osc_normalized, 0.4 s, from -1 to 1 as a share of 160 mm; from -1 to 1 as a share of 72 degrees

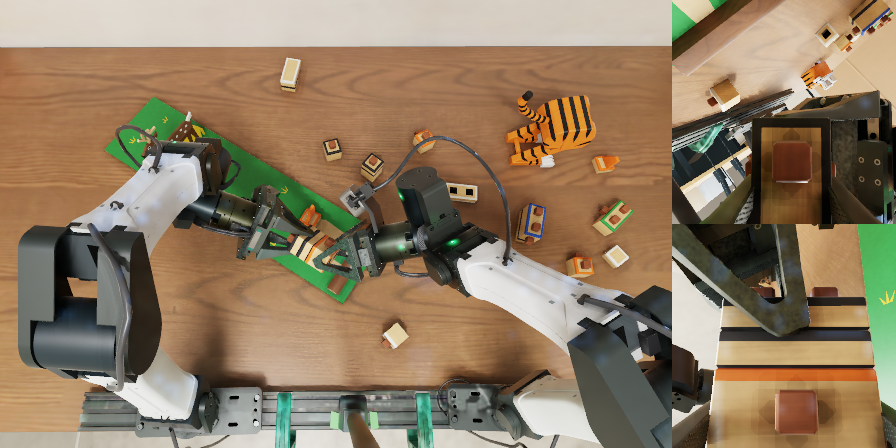R 234 43 141, -6 92 -39, 54 -30 -79, 64. L 257 83 147, -23 -87 -43, 64 -47 61, 31. Camera 65 33 784, 33 -1 -95, -1 -100 0

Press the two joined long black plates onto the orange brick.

[-0.008, 0.001, -0.010, -0.002, -0.002, 0.011, -0.99, -0.003, 0.005, -0.002, 0.005, -0.001, -0.002, 1.00]
